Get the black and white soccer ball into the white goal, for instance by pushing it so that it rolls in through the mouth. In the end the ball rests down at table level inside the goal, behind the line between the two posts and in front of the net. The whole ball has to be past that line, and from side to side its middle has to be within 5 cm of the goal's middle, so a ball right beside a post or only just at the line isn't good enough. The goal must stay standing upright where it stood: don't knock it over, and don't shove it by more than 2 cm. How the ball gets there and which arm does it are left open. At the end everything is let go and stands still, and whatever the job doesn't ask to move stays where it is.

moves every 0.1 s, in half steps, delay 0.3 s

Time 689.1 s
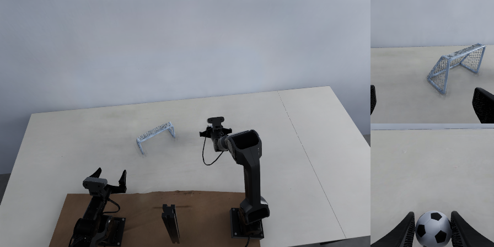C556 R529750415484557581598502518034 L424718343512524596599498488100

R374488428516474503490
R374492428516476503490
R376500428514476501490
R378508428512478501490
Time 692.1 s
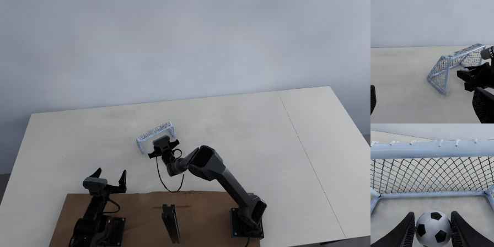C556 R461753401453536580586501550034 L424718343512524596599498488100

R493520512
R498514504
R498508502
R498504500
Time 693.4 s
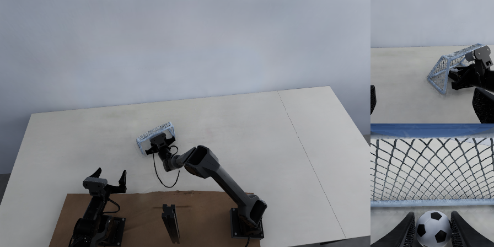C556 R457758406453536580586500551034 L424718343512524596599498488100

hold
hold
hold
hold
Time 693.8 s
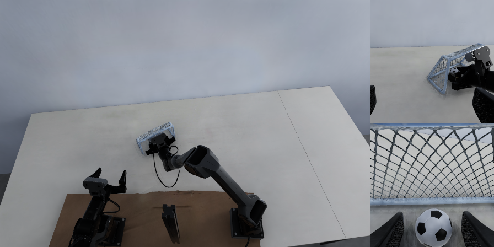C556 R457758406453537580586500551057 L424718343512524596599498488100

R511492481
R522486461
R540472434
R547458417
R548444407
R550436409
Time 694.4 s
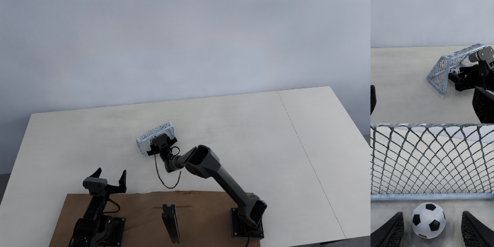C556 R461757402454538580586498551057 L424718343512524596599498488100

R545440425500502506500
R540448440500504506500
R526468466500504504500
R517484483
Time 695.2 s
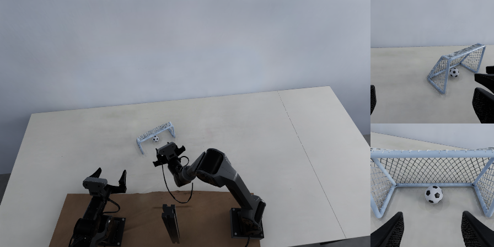C556 R470743384452536580585499552057 L424718343512524596599498488100

R506498496
R504498498
hold
hold
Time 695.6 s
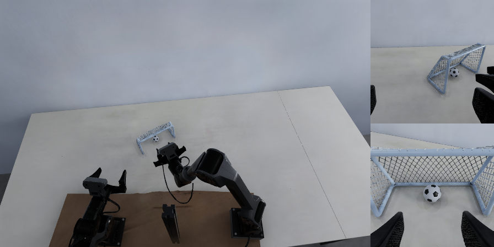C556 R471743383452536580586499551057 L424718343512524596599498488100

hold
hold
hold
hold
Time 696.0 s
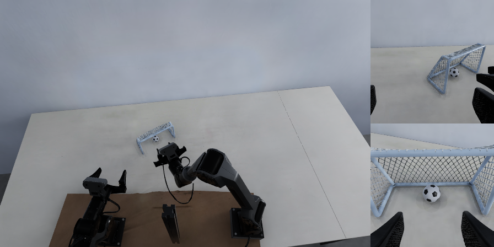C556 R472743383452536580586500551057 L424718343512524596599498488100

hold
hold
hold
hold
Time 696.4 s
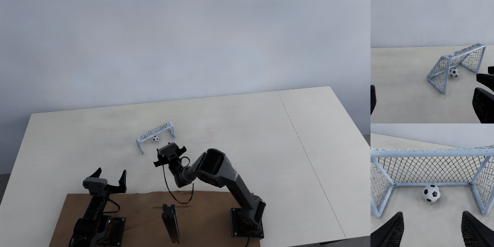C556 R472743383452536580586500551057 L424718343512524596599498488100

hold
hold
hold
hold
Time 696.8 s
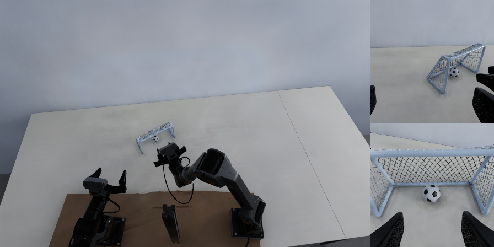C556 R472743383452536580586500551057 L424718343512524596599498488100

done
